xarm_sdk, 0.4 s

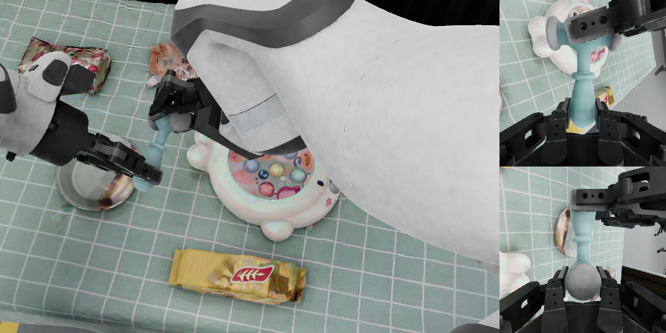R 459 150 173, -4 70 -71, -3 71 70, 34. L 375 170 158, 3 -70 -71, -24 -70 68, 27. Camera 115 -31 840, 40 8 -91, 19 -98 0
right.set_servo_cartesian([458.7, 150.0, 172.7, 135.4, -0.2, -177.2])
right.set_gripper_position(340)
left.set_servo_cartesian([374.9, 170.2, 157.7, 136.3, -10.8, -8.7])
left.set_gripper_position(274)

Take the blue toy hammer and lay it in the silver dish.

right.set_servo_cartesian([458.9, 150.7, 173.3, 135.4, -0.1, -177.2])
right.set_gripper_position(741)
left.set_servo_cartesian([375.2, 171.3, 158.1, 136.3, -11.0, -8.7])
left.set_gripper_position(0)
